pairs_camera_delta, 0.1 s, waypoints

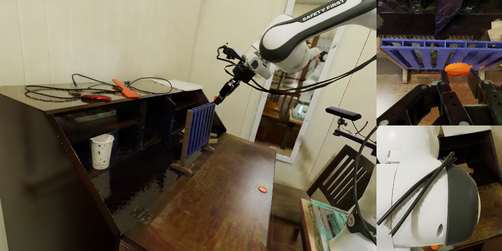R 121 -101 787, -57 67 48, 43 -25 87, 30. Camera 430, 16 -93 -33

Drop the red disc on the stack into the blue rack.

position x=-22 y=-6 z=+14 rotation rx=-0.8 ry=+0.7 rz=+0.5 grip=-29
